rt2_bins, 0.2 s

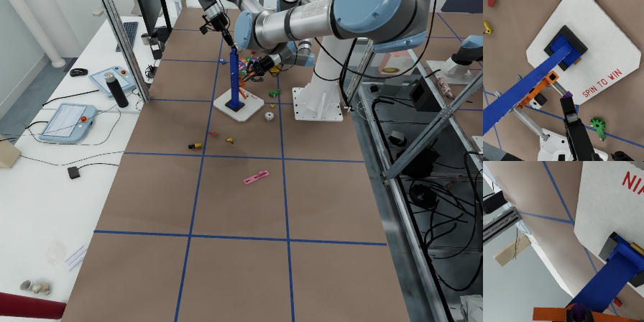R 408 -23 149, 79 48 -37, -58 42 -70, 15. L 465 -85 286, -52 29 -80, 6 -93 -38, 28. Camera 383 1114 1006, 2 -57 -82, -100 -4 0

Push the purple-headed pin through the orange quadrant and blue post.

0 129 128 128 128 128 128 255 128 128 128 128 128 128 174
